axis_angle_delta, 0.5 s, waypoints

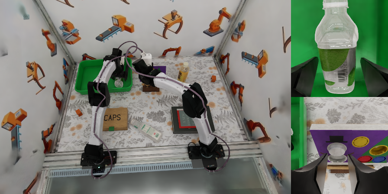R 483 7 152, 86 -6 -51, -6 -100 1, 38. L 542 199 39, 38 -3 -93, -15 -99 -4, 81. Camera -193 27 950, 52 -1 -85, -5 -100 -2

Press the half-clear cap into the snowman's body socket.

right position: 0.6 0.1 -0.7; rotation: -0.39 0.92 0.10 0.3; gripper: 1.9
left position: 0.0 0.0 0.0; gripper: 8.2
